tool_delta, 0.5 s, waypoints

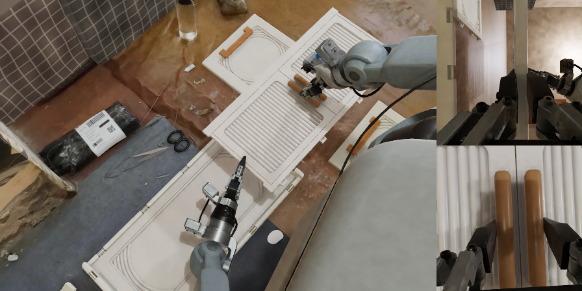R 262 1020 593, -23 92 31, 68 -7 73, 46. L 72 1043 377, 33 0 94, 0 -100 0, 9. Camera 1204, 0 93 37, 100 0 0

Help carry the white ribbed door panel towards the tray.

R506358484500500500456 L556505370500500500491
